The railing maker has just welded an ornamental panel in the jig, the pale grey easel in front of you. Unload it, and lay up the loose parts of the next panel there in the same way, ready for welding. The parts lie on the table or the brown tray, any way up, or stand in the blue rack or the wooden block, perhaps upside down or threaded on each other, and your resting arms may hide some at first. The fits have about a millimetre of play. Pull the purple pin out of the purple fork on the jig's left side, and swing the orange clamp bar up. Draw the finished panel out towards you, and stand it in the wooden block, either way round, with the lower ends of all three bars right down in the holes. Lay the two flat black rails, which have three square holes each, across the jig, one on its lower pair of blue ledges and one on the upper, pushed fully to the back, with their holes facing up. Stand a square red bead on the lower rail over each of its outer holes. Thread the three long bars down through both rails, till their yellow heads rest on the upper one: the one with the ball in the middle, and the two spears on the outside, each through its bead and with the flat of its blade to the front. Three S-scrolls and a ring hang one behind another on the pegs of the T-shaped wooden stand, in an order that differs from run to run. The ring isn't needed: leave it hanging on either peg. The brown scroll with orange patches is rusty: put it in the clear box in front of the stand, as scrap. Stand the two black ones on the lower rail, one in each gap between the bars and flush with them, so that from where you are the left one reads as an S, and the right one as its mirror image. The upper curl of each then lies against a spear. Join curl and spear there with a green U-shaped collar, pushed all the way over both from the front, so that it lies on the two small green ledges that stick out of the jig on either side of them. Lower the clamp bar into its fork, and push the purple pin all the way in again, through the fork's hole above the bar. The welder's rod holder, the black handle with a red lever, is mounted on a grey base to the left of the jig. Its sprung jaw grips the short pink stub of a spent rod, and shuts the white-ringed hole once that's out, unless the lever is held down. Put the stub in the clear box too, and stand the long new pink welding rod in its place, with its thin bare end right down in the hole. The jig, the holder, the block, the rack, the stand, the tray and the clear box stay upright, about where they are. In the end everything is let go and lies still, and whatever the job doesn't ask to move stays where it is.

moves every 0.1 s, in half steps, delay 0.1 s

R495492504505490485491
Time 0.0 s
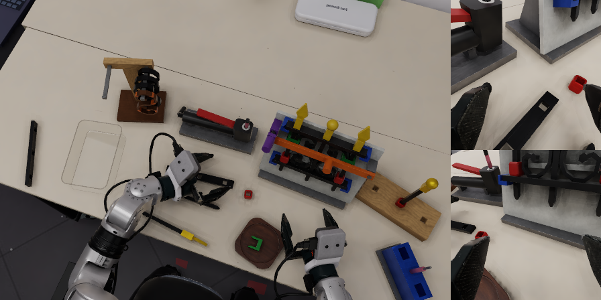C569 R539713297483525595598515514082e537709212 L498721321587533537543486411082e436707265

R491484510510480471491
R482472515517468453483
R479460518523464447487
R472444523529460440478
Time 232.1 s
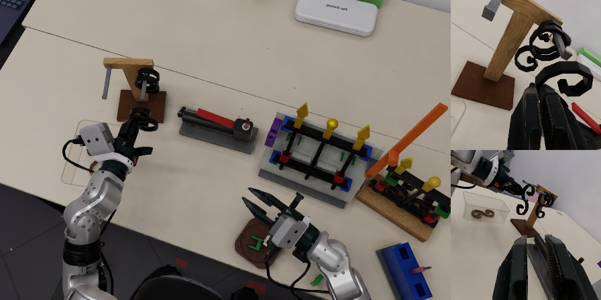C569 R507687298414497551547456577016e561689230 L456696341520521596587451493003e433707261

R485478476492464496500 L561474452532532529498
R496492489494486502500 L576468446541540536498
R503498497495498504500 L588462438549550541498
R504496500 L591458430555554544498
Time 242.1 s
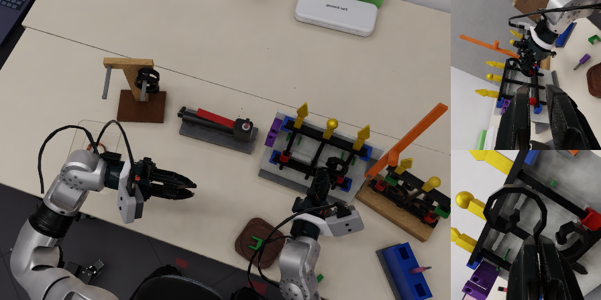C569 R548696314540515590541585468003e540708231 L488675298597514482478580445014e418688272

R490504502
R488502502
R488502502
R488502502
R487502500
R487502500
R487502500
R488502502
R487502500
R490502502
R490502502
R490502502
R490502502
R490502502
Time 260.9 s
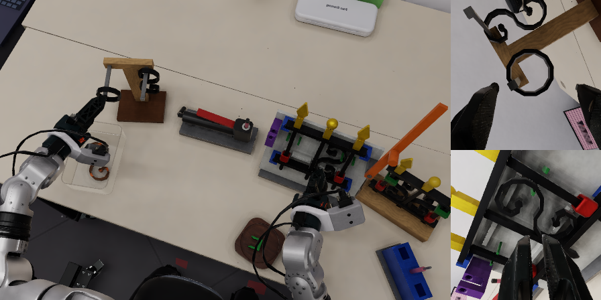C569 R546696313536534587535581454011e543706237 L437693348547526584452587500069e410681264

L514466474489510447490
L521466477483510432485
L521470477478510423490
L529472481474508418486
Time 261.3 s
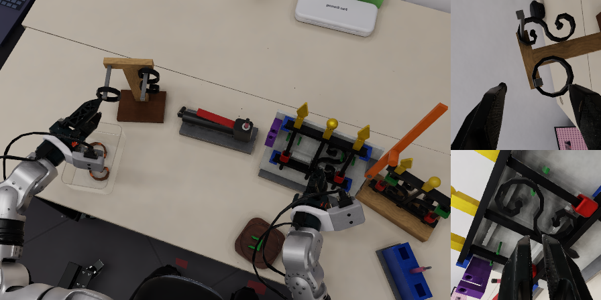C569 R546696313536534587535581454011e543706237 L441687344559514579485599494050e409682261

L533474486473506416491
L536478493472504414487
L535478498474500414491
L532480501474496414487
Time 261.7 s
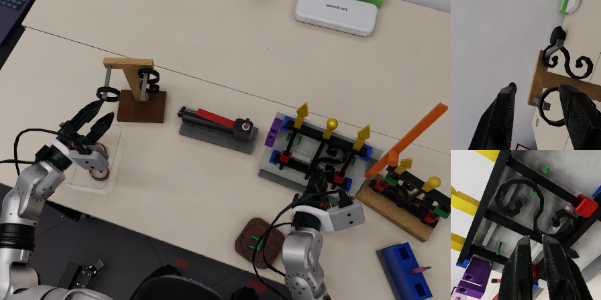C569 R546696313536534587535581454011e543706237 L446683343562494578535592480034e412688260

L531480503475494415491
L525476505480488416488
L519476506481482415492e544556492
L512474504485474418495e551556494
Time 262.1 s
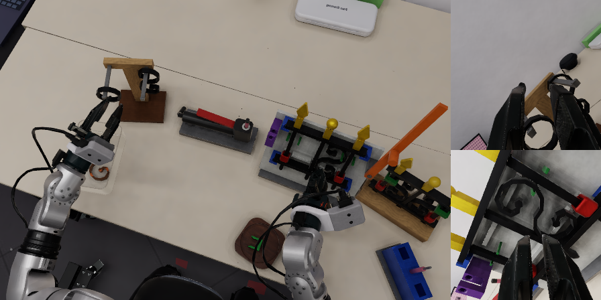C569 R546696313536534587535581454011e543706237 L450679344546475585577559476018e418696259

L506472504487466424500
L516498515480462435500
L531530525472462442500
L556570537460478461500
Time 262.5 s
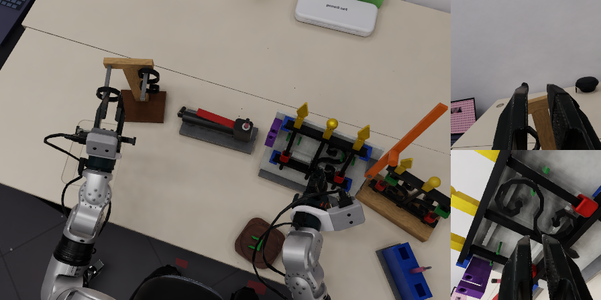C569 R546696313536534587535581454011e543706237 L451677348511470595598517494017e429704262

L575594541452494475500
L578598539454504485500
L577594535457506486500
L554568520470506494500
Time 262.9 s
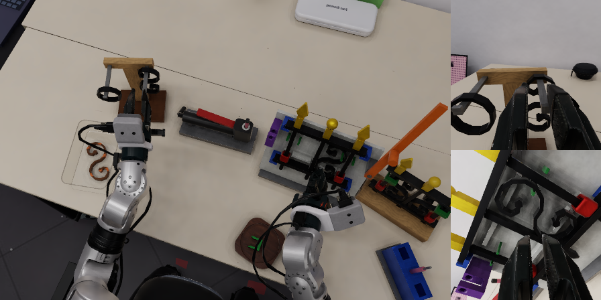C569 R546696313536534587535581454011e543706237 L461689355504492600600501496017e439707268

L534546505483506500500
L525510497496506501500
L522502496500506500500
L522500496
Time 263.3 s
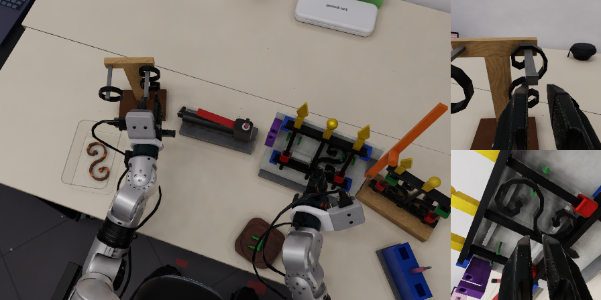C569 R546696313536534587535581454011e543706237 L462696356503501600600501497017e442707269

L522498496502506499500
L522498496502506499500
L522498496502506499500
L522498496
L522498496
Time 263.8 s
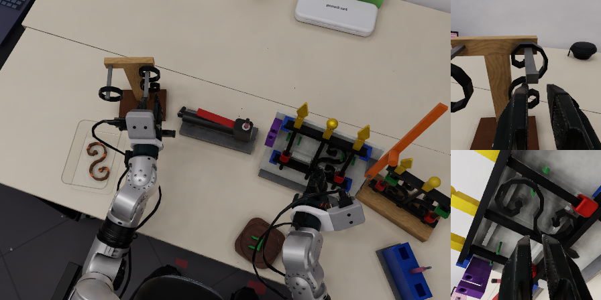C569 R546696313536534587535581454011e543706237 L463696356504500600600501496017e442707269

L516498496
L514498497
L514498497
L514498497
L514498497
L514498497
L510498498
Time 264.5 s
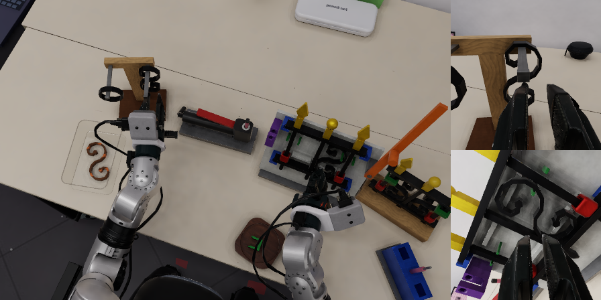C569 R546696313536534587535581454011e543706237 L464696355505500600600501495017e442707269

L506496498
L506496498
L506496498
L506496498
L506498498
L506498498
L504498499
L504498499
L507494512502494499500
L507492525502488499500
L507496536503488501500
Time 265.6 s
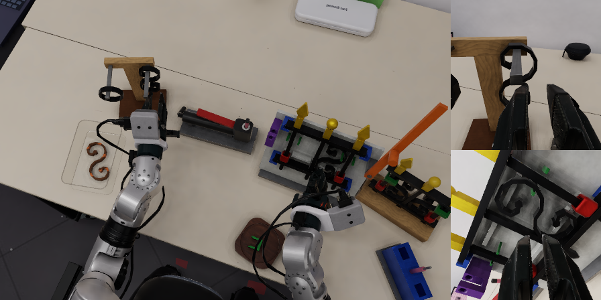C569 R546696313536534587535581454011e543706237 L466695357504500600600499496017e444706271

L501500538501488502500
L499500539501494502500
L498498539
L497498531
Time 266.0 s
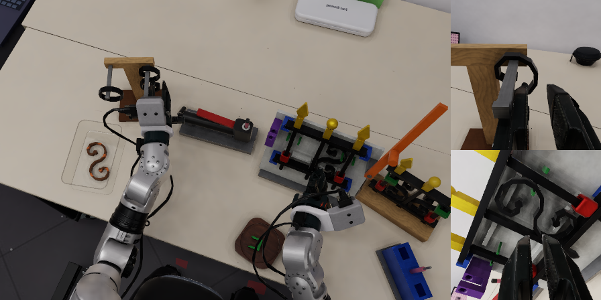C569 R546696313536534587535581454011e543706237 L466695364499500600600500501017e448704276

L498496524
L499494515
L501492508
L501492502503500501484
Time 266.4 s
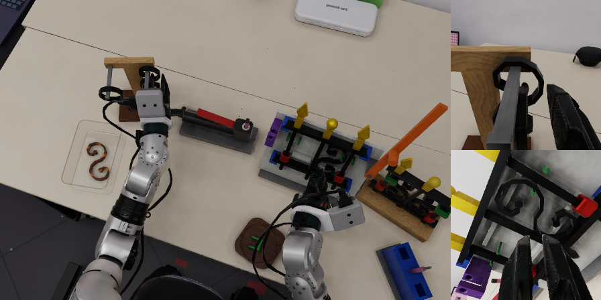C569 R546696313536534587535581454011e543706237 L465696367498501600600500502017e449702278

L503490501503500501484
L503490501
L503492501
L503492501
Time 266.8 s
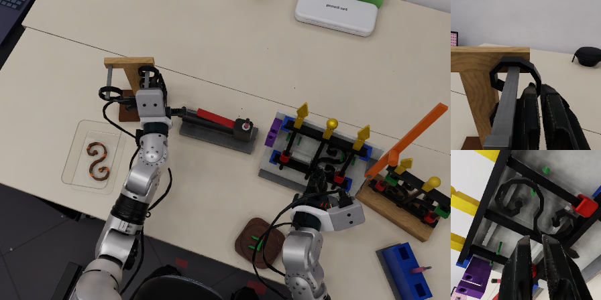C569 R546696313536534587535581454011e543706237 L465696367499500600600499501004e448702278

L503492501
L501490497
L500488494
L504490482
L505494473
L506498466
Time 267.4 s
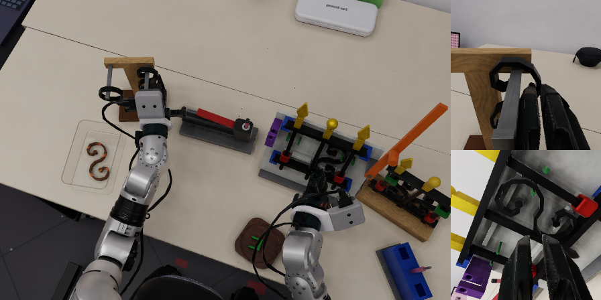C569 R546696313536534587535581454011e543706237 L465695365498500600600500502004e448703276

L510496464
L509494467
L507494472
L506494476
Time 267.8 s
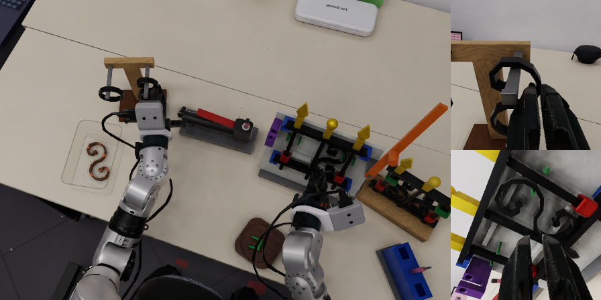C569 R546696313536534587535581454011e543706237 L465695359498500600600500502004e447705273

L506496481
L506496481
L505496483
L506494483
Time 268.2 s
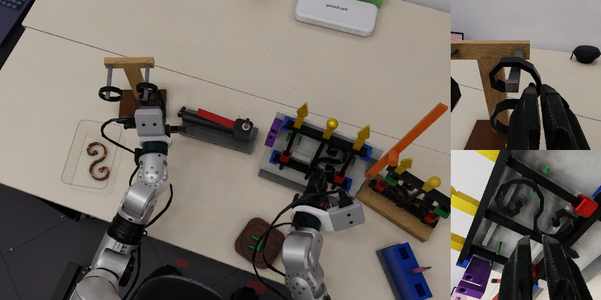C569 R546696313536534587535581454011e543706237 L465694356498499600600501502004e446706271

L507492485
L507496489
L506498493
L505502496
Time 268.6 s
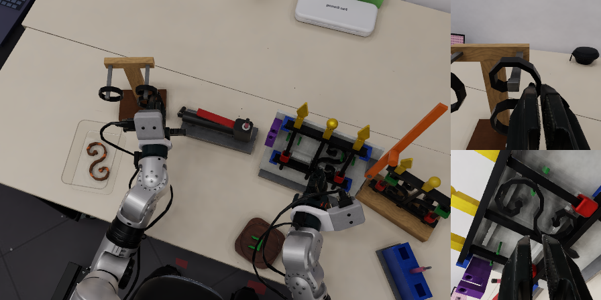C569 R546696313536534587535581454011e543706237 L465693355498499600600501502004e446707270

L505502496
L505502496
L505502496
L506502498
L504502499
L504502499
L506502498
L504502499
L504502499
L504502499
L504502499
L504502499
L504502499
L504502499
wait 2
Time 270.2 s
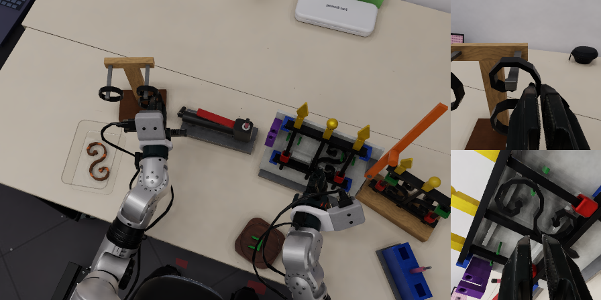C569 R546696313536534587535581454011e543706236 L466693355499499600600501501004e446707270

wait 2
R488490502508482497500 L499500498
R476480505516466492500 L500502496
R461472504523446487500 L500500489
R451468501527438486500 L500498483
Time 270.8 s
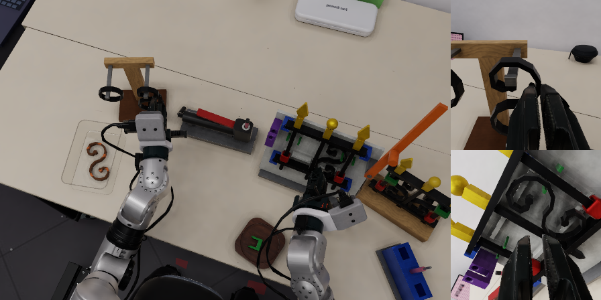C569 R543694314523525594547582467011e547704232 L466694354499500600600501501004e446707269

R447468494530432483500 L501498480
R443466489531430480500 L501498480
R443468485529428474500 L501498480
R441468479530426472500e525472493 L499498481
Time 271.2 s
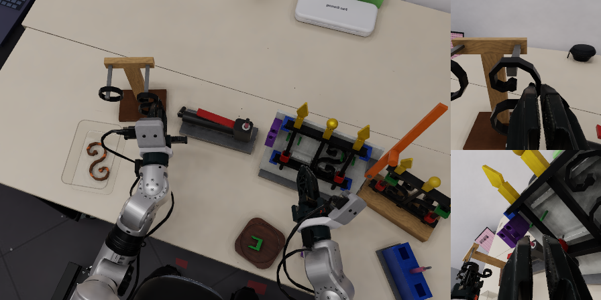C569 R534688313483507598565576506011e555698226 L466694350499499600600500501004e445708267

R442470475526424473500e522470509 L501498480
R445468471523422475500 L499498481
R448464470515420482500 L500498472
R446462469509416490500 L498498467
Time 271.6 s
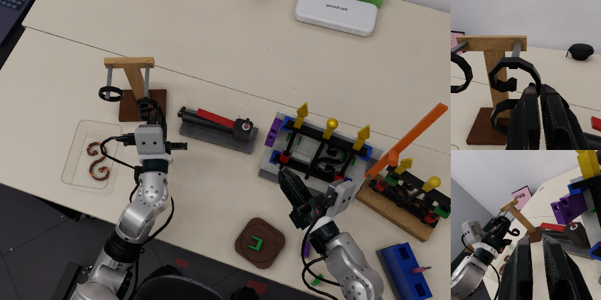C569 R522681308438498579562560550011e559691231 L466694347499499600600500501004e444709264

R444462465502418499504 L502494465504504505497
R448460464501422502500e495458579 L505492466508510510497
R454458464500432504500e488462571 L512488470517522522497
R457458465501440502500 L519484472526534529497
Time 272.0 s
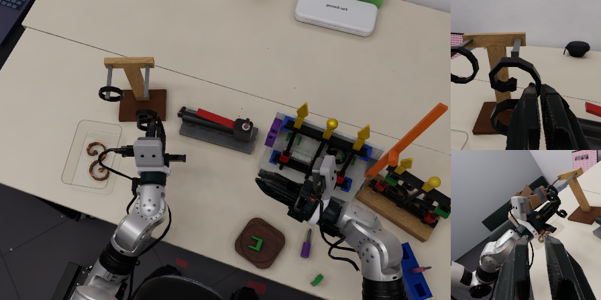C569 R510672302408497539530556577014e561682242 L467694341505497600600506495004e439709259

R479474478499466503500 L532478465535546536497
R495490491497486503500 L543474456541552540497
R504494499 L558470442546556543497
R504492500 L566468431548556544497
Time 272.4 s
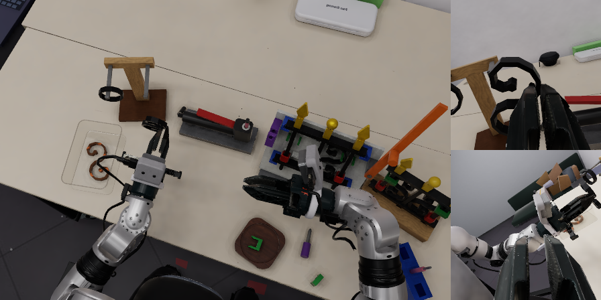C569 R507670299403498524519557580014e559678248 L474691334538481591589533469004e427705256

R504490500 L573466420550556543497
R503488503 L573468415553554544497
R503488503 L567472416555554544497
R505488502 L557478419556552543497
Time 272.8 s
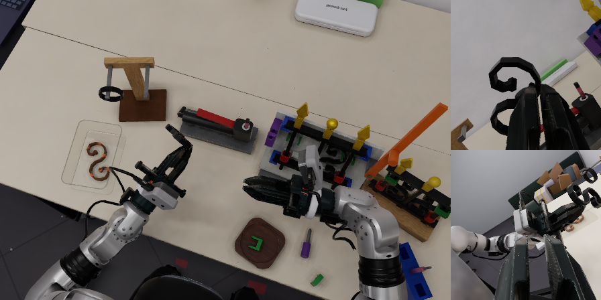C569 R507670299403498524519557580014e559678248 L487684319572472563563565458004e420699258

R504488500 L547478425558554540497
R504488500 L538480430557554539497
R504488500 L531480435557552532497
R504488500 L528480436555550527497
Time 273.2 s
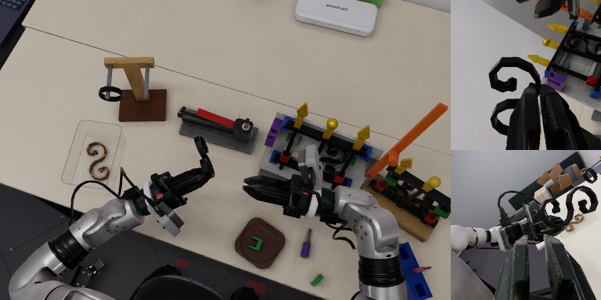C569 R507670299403498524518557580014e559678248 L496679306594476523531590470004e417693265

R503488501 L523482442549544522497
R503488501 L520484450543538518497
R503490501 L510490475525520510497
R503492501 L500498496510506505497
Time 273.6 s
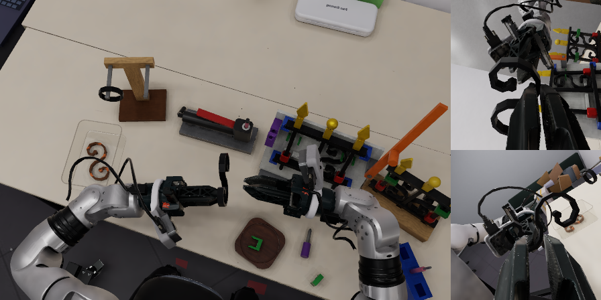C569 R507670299403498524518557580014e559678248 L501676295598484492515598490004e418689272

R503492501 L495500508
R502492499 L494498513
R502492499 L494496513
R500492500 L494496513
R500492500 L494496513
R502492499 L494496513
R502492499 L494496513
R500492500 L496494512
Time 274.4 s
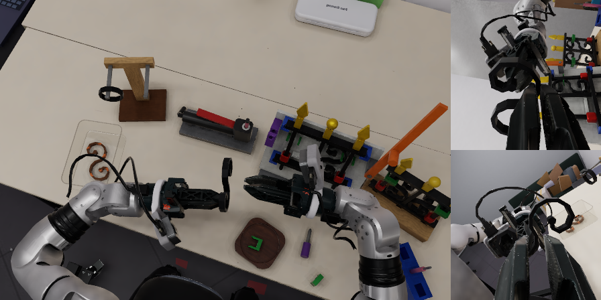C569 R507670299403497524518557580014e559678248 L501676295599485492514599490004e419688273

R500492500 L496496508
R500492500 L498496505
R502492499 L499496503
R502492499 L499496503
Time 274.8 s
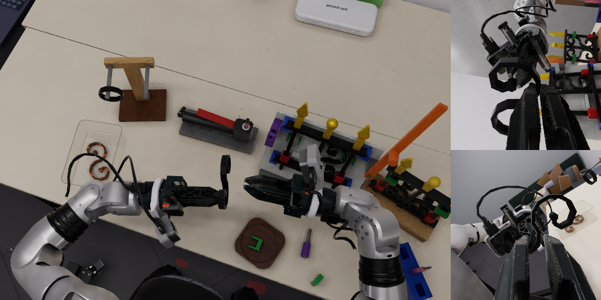C569 R508670299403497524518557580014e559678248 L501676296599485493514599491004e419688273

R500494500 L499496503
R500494500 L499496503
R500494500 L499496503
R500494500 L499496503
R500494500
R500494500
R501494502
R501496502
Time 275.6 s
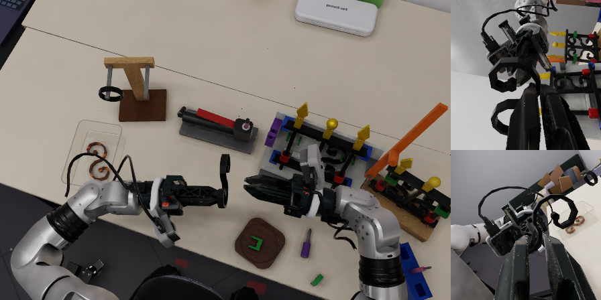C569 R507669299403496524518557580014e559678248 L501676296599485493515598490004e419688273

hold
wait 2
R491498503
R479496506499500503500
R471496509
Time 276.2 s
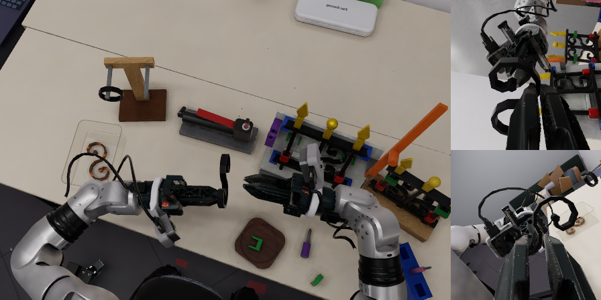C569 R506669300403496525518557580014e559679249 L501676296599485493515598490004e419688273

R473496508
R481496507499498503500
R484498504
R485500506
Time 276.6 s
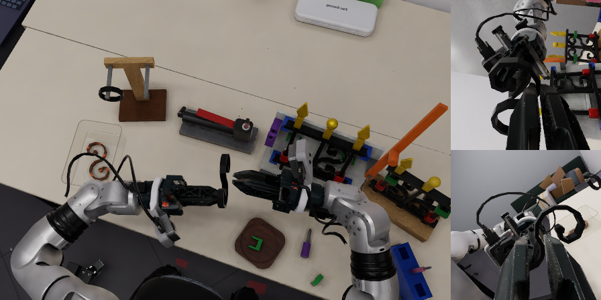C569 R502668301403494524516558580014e557680251 L501676296599485493515598490004e419688273

R483502506
R486500503
R488500502
R486500503
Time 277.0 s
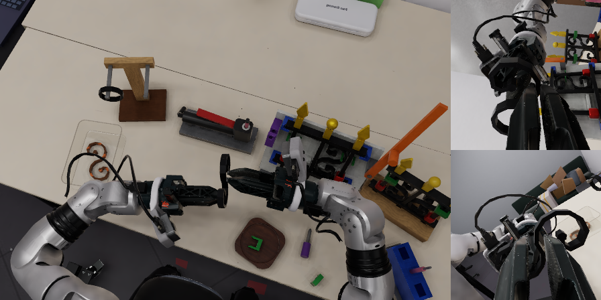C569 R500668302403494524516559579014e556680253 L501676296599485493515598490004e419688273

R485500501
R489500500
R495500498
R496502500500500500485
